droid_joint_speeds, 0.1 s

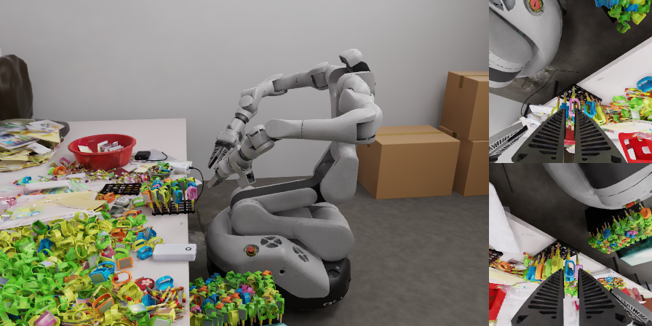R joints -19 -56 -77 -122 -94 39 18, 300 46 154, 49 59 -64, -77 64 0, 26. L joints 74 88 15 -110 114 -35 31, 300 267 160, 50 -53 -68, 71 70 -2, 16. Base. Camera 258 1865 829, -5 -94 -34, -100 5 0

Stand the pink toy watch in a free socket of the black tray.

done
